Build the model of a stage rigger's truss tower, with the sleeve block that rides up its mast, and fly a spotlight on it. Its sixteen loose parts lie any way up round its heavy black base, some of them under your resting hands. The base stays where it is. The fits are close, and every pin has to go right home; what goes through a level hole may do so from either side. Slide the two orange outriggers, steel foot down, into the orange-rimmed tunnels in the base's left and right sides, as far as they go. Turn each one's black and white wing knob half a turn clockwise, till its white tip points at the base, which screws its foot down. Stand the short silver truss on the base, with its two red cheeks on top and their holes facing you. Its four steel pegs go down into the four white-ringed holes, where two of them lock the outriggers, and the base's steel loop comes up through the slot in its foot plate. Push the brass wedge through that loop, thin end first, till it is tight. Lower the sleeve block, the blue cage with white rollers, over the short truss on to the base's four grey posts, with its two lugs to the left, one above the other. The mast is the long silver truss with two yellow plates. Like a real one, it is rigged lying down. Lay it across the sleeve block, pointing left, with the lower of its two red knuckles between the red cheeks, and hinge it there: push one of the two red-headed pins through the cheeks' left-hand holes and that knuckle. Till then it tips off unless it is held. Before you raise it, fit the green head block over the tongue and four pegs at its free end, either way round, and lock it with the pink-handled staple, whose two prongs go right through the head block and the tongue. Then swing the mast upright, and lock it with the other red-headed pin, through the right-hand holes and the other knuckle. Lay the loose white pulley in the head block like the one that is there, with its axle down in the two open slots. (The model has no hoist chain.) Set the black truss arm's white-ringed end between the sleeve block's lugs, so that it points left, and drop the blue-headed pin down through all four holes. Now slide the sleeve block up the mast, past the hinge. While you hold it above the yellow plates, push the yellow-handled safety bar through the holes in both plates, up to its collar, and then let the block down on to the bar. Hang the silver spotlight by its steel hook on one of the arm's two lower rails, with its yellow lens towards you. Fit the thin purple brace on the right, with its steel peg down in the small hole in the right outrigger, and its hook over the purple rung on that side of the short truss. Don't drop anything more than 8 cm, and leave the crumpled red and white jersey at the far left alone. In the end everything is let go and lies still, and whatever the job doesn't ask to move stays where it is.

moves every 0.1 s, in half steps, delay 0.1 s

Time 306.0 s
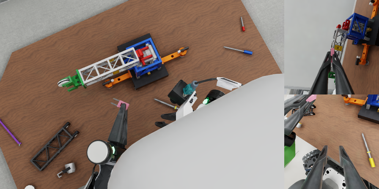C580 R507672267431570517556538574019e576656241 L491665272518504598531595490004e466652193

R496500509513496511500 L481484511501488476496
R496500507511496510500 L484486510501490480496
R494502508513496511500 L484488510499488479496
R493502510514496512500 L480488513499486475496
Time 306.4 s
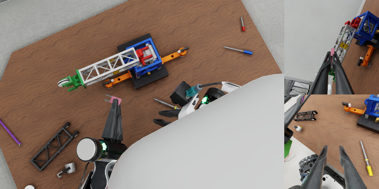C580 R506672269425562521551535578019e577656240 L487662274510502600546588493004e467652193

R494502508512496508500 L484488510502488479496
R492504507511496510500 L484490510502488479496
R490504511514496512500 L480490513500486473496
R493504510512498508500 L484492510499488479496
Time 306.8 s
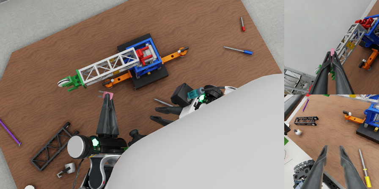C580 R504672271420554525547532583019e578656241 L483660277500501600562579499004e469653194

R490502511511496510500 L482492509499488479496
R488502512515494514500 L479492512500486473496
R491502509511496510500 L484494510501488480496
R488504510512496508500 L484496510501488480496
